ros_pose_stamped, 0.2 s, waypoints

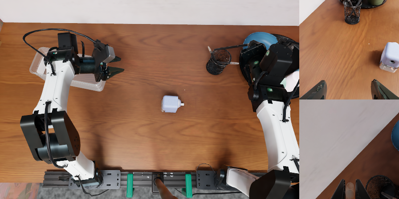R 446 -313 295, 92 -15 -36, -36 -66 -66, 9. L 399 152 223, 25 -87 -43, -96 -29 1, 43. Camera 32 43 895, 33 0 -94, 1 -100 1
right_pose: {position: {x: 0.4459, y: -0.3134, z: 0.2953}, orientation: {x: -0.735, y: 0.372, z: -0.539, w: 0.174}}
right_gripper: {position: 0.0086}
left_pose: {position: {x: 0.3986, y: 0.1523, z: 0.2234}, orientation: {x: 0.680, y: -0.502, z: 0.426, w: 0.323}}
left_gripper: {position: 0.0429}

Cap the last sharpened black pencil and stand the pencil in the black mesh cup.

right_pose: {position: {x: 0.4465, y: -0.3418, z: 0.2449}, orientation: {x: -0.744, y: 0.363, z: -0.554, w: 0.087}}
right_gripper: {position: 0.0000}
left_pose: {position: {x: 0.3968, y: 0.1514, z: 0.2223}, orientation: {x: 0.679, y: -0.504, z: 0.423, w: 0.326}}
left_gripper: {position: 0.0441}
